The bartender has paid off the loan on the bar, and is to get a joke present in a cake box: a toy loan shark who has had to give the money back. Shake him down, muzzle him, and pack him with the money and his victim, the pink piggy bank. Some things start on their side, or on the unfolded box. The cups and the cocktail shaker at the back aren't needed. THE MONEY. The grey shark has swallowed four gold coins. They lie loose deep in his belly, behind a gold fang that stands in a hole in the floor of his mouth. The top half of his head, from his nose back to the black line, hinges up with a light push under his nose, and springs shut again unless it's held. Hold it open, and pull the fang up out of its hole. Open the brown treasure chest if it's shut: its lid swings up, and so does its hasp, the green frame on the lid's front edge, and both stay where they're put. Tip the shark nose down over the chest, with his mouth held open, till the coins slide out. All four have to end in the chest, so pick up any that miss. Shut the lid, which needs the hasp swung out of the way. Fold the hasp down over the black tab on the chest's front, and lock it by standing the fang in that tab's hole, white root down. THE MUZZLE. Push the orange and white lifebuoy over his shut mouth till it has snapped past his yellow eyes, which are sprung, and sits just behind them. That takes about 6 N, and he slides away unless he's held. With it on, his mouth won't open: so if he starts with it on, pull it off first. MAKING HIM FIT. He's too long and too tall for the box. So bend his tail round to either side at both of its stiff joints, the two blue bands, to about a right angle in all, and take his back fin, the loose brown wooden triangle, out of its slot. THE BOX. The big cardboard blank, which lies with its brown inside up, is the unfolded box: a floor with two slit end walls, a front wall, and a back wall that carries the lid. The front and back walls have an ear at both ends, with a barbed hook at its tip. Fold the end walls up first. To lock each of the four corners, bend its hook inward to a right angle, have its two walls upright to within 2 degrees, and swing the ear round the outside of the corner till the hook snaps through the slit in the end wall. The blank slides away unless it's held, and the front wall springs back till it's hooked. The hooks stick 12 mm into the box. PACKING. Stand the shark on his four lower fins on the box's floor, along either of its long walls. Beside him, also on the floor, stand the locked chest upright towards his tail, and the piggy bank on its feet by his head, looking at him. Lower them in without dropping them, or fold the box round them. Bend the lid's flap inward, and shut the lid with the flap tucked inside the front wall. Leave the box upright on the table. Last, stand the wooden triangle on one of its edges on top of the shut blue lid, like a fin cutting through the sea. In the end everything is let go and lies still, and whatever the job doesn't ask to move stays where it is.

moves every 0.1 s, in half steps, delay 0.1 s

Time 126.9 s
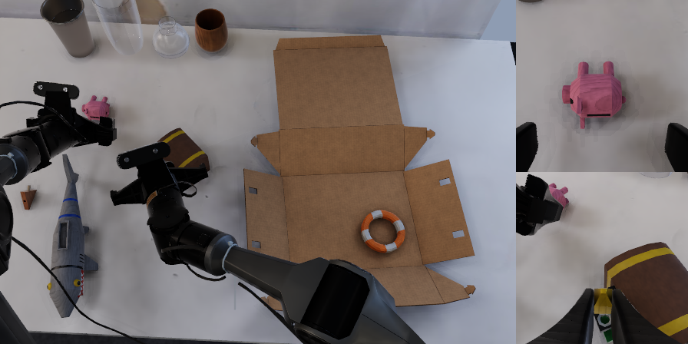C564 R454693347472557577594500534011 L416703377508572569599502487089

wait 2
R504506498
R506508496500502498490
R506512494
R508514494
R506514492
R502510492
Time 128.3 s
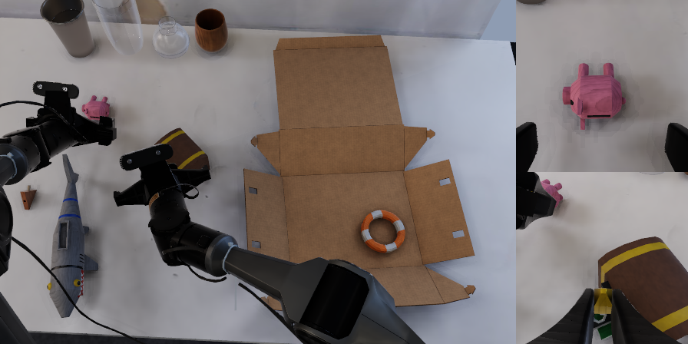C564 R455695347473557578594499533011 L416703377508572569599502487089

R498504492
R498504492
R500504494
R500504494
R500504494
R500504494
R500502496
R500502496
R500502496
R500502496
R500502496
R498502494
R498502494
R500502496
R500502496
R500502496
R498502494
R498502494
R500502496
R500502496 L498500506498500500500
R498504494 L499500512496500498500
R496504492 L497500516494500500500
R498504492 L495506518492500502500
R498504494 L493512516490500502500
R498504494 L493516516490500502500
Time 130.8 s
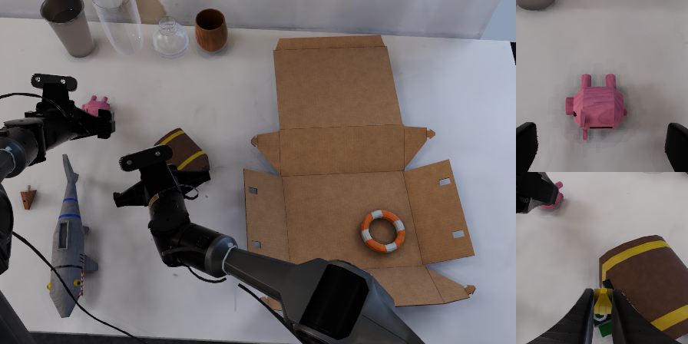C564 R455695347473557578594499533011 L416701379508573568599500488089

R500504496 L493514516490500502500
R500504496 L493514516490500502500
R500504496 L495530526492500502500
R500504496 L499544534494500502500
R500504496 L501540528
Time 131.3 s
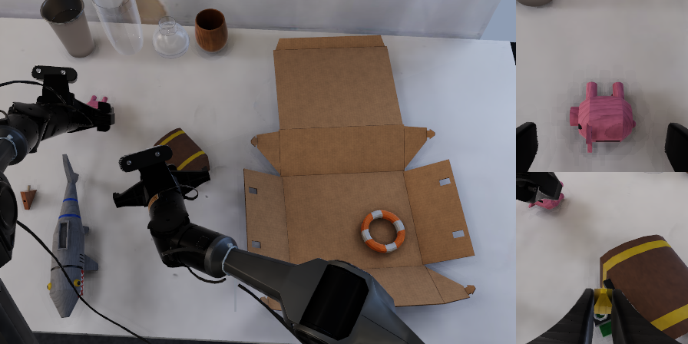C564 R455695347473557578594499533011 L415703383508577564599499489089

R500504496 L501538526
R500504498 L501534528
L501532526
L501522518
L499514512
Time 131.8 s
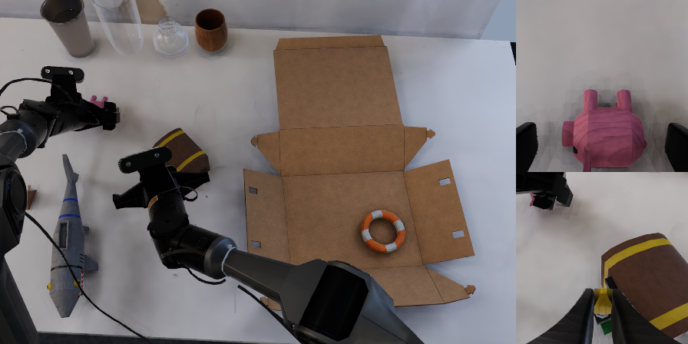C564 R455695346473557578594499533011 L416710387509578562599497489089

L496508510502500506460
L496506508502500506460
L494506508502500506473
L496506506502500506492
L494508506500500506493
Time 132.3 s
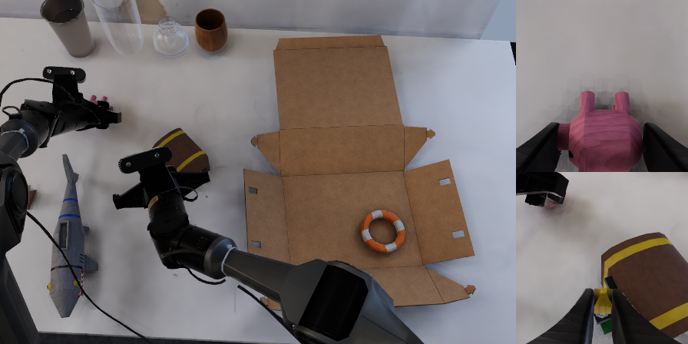C564 R455695346473557578594499533011 L416710388509578562599497488056

L494508506500500506493
L494508506500500506490
L496506506500500506490
L496506506500500506490
L494506506500500506490
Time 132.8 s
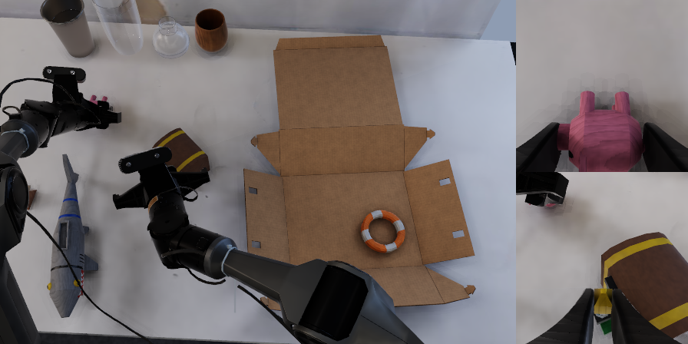C564 R455695346473557578594499533011 L416711388509578562599497488056

L494498506502500506490
L494492506502500506490
L496486506502502506490
L496482506502502506490
L496476506502502506490
